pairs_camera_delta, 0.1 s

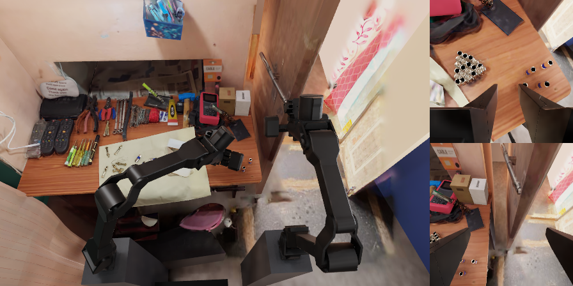R 238 -73 845, -3 -30 95, 100 -5 1, 86. L 25 44 974, 29 2 96, 92 28 -29, 23. Camera 962, 1 -52 -85

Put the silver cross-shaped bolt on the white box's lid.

R: position x=+0 y=+0 z=+0 rotation rx=+0.1 ry=+0.0 rz=+0.0 | L: position x=-89 y=-18 z=+24 rotation rx=-6.5 ry=-7.3 rz=-12.1 grip=+1
